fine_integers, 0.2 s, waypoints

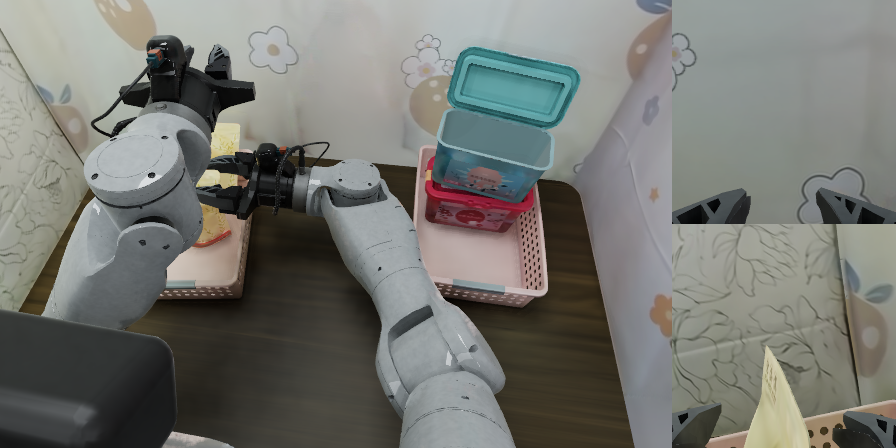R 456 181 150, -6 100 5, 98 6 -19, 55. L 497 133 366, 98 19 -10, 19 -98 0, 29. Camera 47 -128 703, 54 11 -83, 18 -98 -2
45575,18072,15043,-12193,-10594,-10422,5481,49690,13271,36565,-22317,-2216,-20118,2907

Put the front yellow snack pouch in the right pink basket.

45586,18449,15117,-12136,-10663,-10333,5019,49687,13272,36594,-22296,-2221,-20126,3012
